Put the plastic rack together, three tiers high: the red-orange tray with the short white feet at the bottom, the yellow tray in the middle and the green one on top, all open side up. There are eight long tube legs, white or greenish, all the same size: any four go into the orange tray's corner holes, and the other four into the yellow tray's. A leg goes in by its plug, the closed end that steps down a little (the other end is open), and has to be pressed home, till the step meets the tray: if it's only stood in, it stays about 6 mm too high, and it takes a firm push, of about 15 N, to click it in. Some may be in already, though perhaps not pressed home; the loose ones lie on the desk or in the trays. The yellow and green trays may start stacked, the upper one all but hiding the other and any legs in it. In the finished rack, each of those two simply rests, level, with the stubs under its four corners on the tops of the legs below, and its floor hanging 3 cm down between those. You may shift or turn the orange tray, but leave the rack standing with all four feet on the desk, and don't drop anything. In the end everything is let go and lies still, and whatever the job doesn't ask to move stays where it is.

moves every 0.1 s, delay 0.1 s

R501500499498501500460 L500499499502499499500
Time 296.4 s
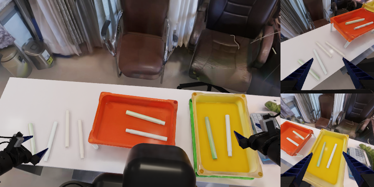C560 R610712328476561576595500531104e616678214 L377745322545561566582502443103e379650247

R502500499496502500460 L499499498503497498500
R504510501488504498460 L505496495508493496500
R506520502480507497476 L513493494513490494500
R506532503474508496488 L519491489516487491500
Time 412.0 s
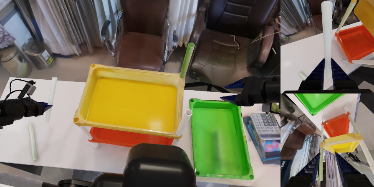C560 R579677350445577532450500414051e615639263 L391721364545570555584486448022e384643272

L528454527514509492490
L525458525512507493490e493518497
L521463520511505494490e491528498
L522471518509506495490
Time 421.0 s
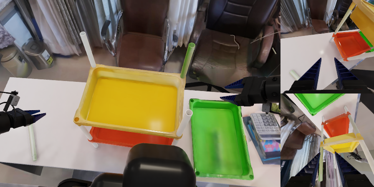C560 R579677350445577532450500414051e615639263 L379729351551564557585469458047e378656264

L463546468483483509500
L464545470483483509500
L466544472484483509500
L469542474484483509500
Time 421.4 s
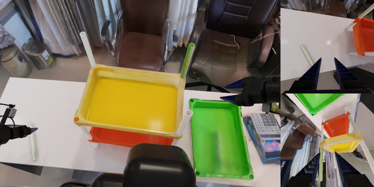C560 R579677350445577532450500414051e615639263 L362748339527583549596476489047e378654263

L477534479487487507500
L483526484490490505500
L480530481487487507500
L475535479485484508500e511506539
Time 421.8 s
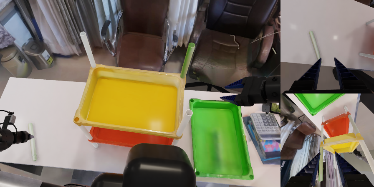C560 R579677350445577532450500414051e615639263 L353761332509593537598486513047e381652274

L477538482486485507500e510519539
L479540485488486506500
L487540491494493504500
L492539495498499502500
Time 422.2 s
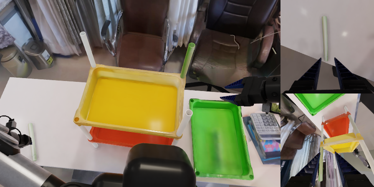C560 R579677350445577532450500414051e615639263 L345777326494598520594499534047e386660289

L496529497
L498519499
L498508500
L500503501
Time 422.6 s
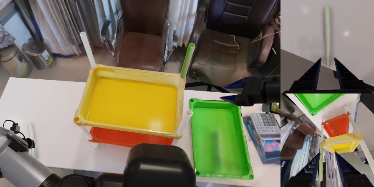C560 R579677350445577532450500414051e615639263 L343788325493598519594500535047e387670291

hold
hold
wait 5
L499507503
L498513506
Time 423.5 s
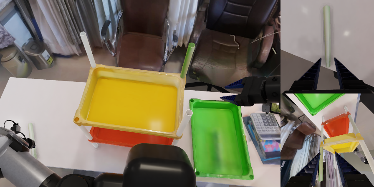C560 R579677350445577532450500414051e615639263 L343789325493598519594500535047e387672292

L499518504
L498519501
L499516499
L499512499
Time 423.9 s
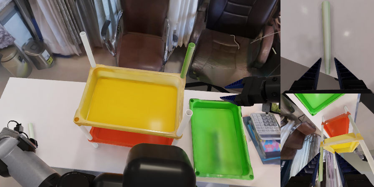C560 R579677350445577532450500414051e615639263 L343796327493598519594500535047e389680293

L499506499500499500460
L500502499500499500460
L500501500500500500468
L500501500500500500479
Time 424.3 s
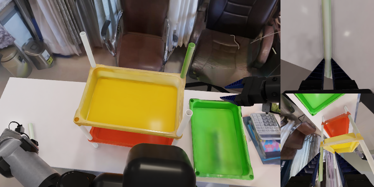C560 R579677350445577532450500414051e615639263 L343798327492598519594500535021e389684293

L500501500500500500479
L501501499500500500479
L501495500
L501489500
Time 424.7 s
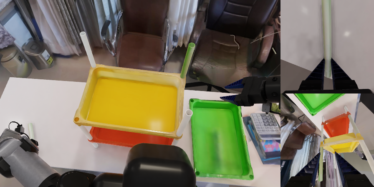C560 R579677350445577532450500414051e615639263 L343798327493598519594500535021e389682293

L498480500
L498474499
L499478500
L500484501e501484503
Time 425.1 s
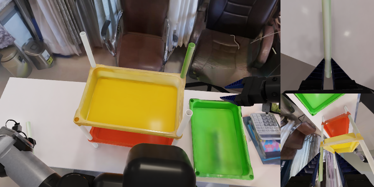C560 R579677350445577532450500414051e615639263 L343791327492598519594500535021e388675293

L500492500e502492504
L499498499
hold
hold
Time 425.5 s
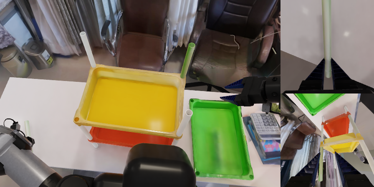C560 R579677350445577532450500414051e615639263 L343788327492598519594500535021e388671293

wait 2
L500493499502501499490
L501487499504502497490
L506471499511503493490
L512458499517506489490
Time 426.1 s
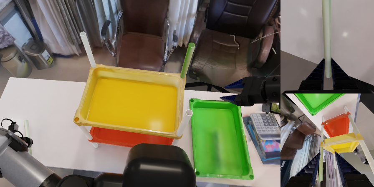C560 R579677350445577532450500414051e615639263 L343783326497597524595495532021e386667289

L520446498521506487490
L528440499523507487490
L534439501524507488490
L536440502524507489490
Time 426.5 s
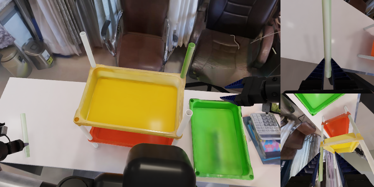C560 R579677350445577532450500414051e615639263 L352761325518584551594470516021e379654268

L539442502523507491490
L539442501523507492490
L542442502523507493490
L542443502523507494490
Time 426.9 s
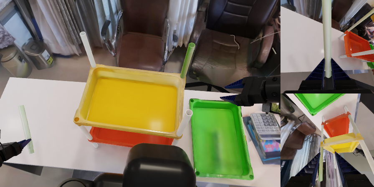C560 R579677350445577532450500414051e615639263 L367736324534560572590456494021e380648245

L544444503523508495490
L544445503523507496490
L545445503523507497490
L546446503522508498490
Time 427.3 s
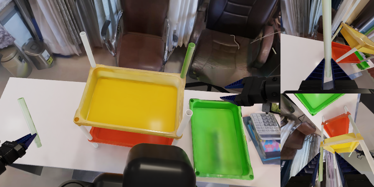C560 R579677350445577532450500414051e615639263 L385713324546531583585456470021e385648229

L547447504522509499490
L549448505523509500490
L551450506523511502490
L552451507523512503490
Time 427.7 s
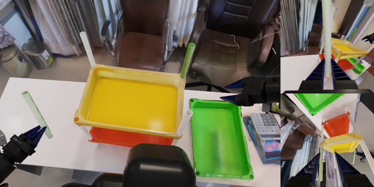C560 R579677350445577532450500414051e615639263 L405692326557503582579469446021e388652219

L554457510524514504490
L555463512524515506490
L545482514516511505490
L534497514509507503490
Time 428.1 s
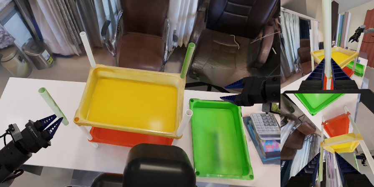C560 R579677350445577532450500414051e615639263 L426676329572482567567495426021e385660221

L519504510504504500490
L509504505
L502503502
hold
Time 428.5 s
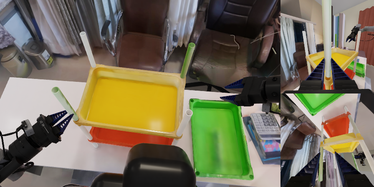C560 R579677350445577532450500414051e615639263 L433677332576479562564500423021e382664227

hold
hold
L499504501
L498508501
L499507500
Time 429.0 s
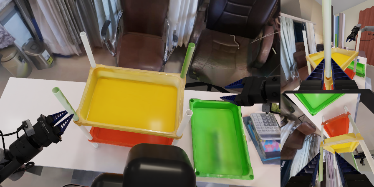C560 R579677350445577532450500414051e615639263 L433679333575479562564500423021e381665227

L500505500
L500505500
L500507500
L501507499
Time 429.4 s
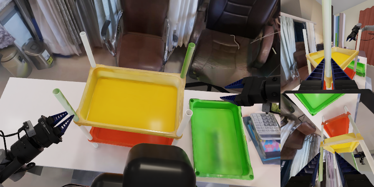C560 R579677350445577532450500414051e615639263 L433681333575479562564500423021e381665228

L501507499
L500504500
hold
hold
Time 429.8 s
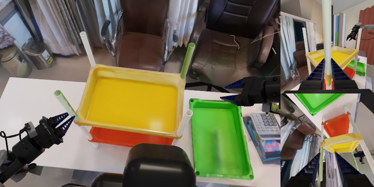C560 R579677350445577532450500414051e615639263 L433683333575479562564500423022e381666229

hold
L500503499
L500506499
L500508500
L499509500
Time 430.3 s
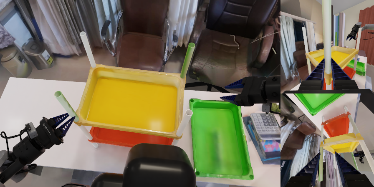C560 R579677350445577532450500414051e615639263 L433684333575479562564500423022e381667229

L498508500
L498509499
L497509501
L497508503
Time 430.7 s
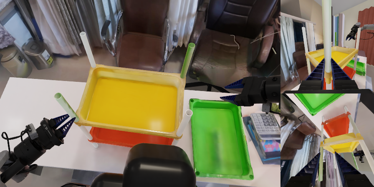C560 R579677350445577532450500414051e615639263 L433686332576477561563500422022e380668230

L499505503
L501504503
L502504500
L502505497
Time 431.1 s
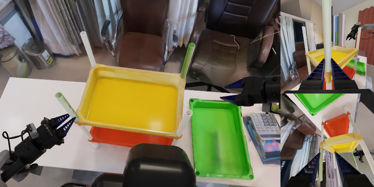C560 R579677350445577532450500414051e615639263 L433686333576477561563500422021e380668231

L499505499
L497505501
L497504501
L498504500
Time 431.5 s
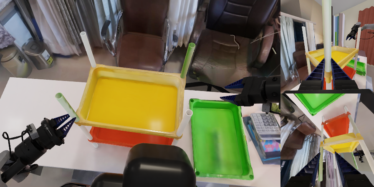C560 R579677350445577532450500414051e615639263 L433686333576477561563500422022e380668230

L499505500
L499505500
L499505500
L499504500
L499504500
L499505500
L499505500
L499504500
L499504500
L499504500
L499504500
R502497499 L499502501
R504494499 L500499501500500500490
R507496498504495493500 L500499501500500500531
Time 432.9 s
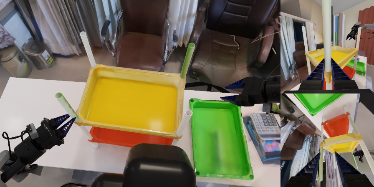C560 R579676350445577532450500414051e615639263 L433686333576478562563500422021e380668230

R508501498507490487500 L500500501500500500531
R506513497509486483500 L494501495500500500524
R506524496510483480500 L489503490500500500506
R503533496509482479500 L476506481
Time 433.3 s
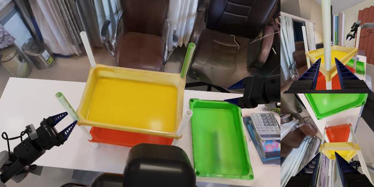C560 R583680349457585532466518408051e615638263 L432687331576478561563501422051e380668230

R500537496509482479500 L468508473
R497543495508481480500 L473503483500499501500
R497546495507481480500 L483496494501499503500
R495549495506481480500 L481482495503499505500
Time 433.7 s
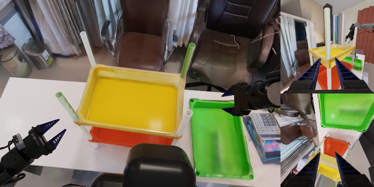C560 R584696348477591535500536407051e616639261 L421689324576479561563502422051e382666226

R493550495507480480500 L474473493503497507500
R491552494506479480500 L467463489501494505500
R489552493506479481500 L463456484499492502500
R488551493506479481500 L467461482498490499500
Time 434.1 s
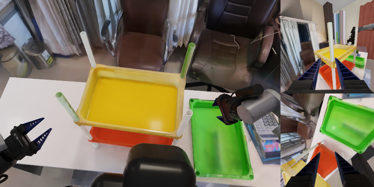C560 R582716348495591540538539416051e616640263 L410677321574483565567507426051e385661221

R487551492505479481500 L473468481497490496500
R487549493505480483500 L484479484497493495500e516497480
R487547492504481485500 L492488488498496497500e512503485
R488544492504482485500 L498494494
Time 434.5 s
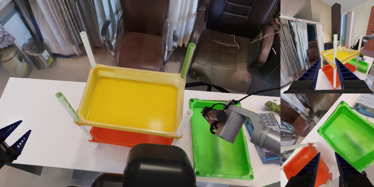C560 R578736348507587549570530436051e613642272 L400666315565483575576500435051e392656212

R488542492504482485500 L501497499
R489543491504481485500 L501498500
R489544492505480484500 L501498500
R490544490505479484500
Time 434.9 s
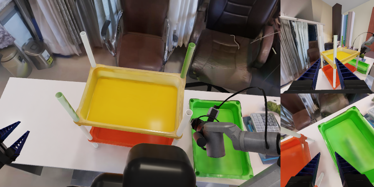C560 R573753347512580559591515461051e608649285 L399665314564483575576500435051e393657211

R490544490505478484500 Le501509497
R496540491504485488500 Le501510497
R501536492502492493500 L500498499
R503526496501497497500
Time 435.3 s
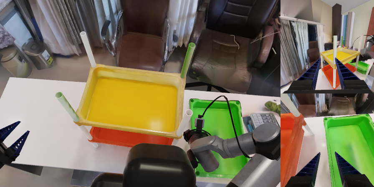C560 R569769344510573567599498487051e603662295 L399665314564483575576500435051e393659210

R503519498
R502509500
R501503500
hold
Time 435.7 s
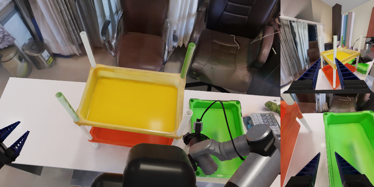C560 R570775343511573568599497488051e601668297 L399665314564483575576500435051e393659210

hold
hold
R500504500500500500493
R501508500500500500493
R502513500
